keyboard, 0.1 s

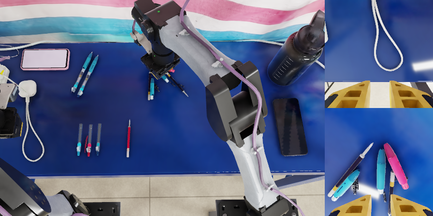R 10 799 393, 1 100 1, 77 -1 64, 16. L -363 738 198, 0 100 -1, 100 0 1, 16. Camera 847, 1 94 33, 100 -1 0

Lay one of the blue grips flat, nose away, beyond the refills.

R> x1 L> x1
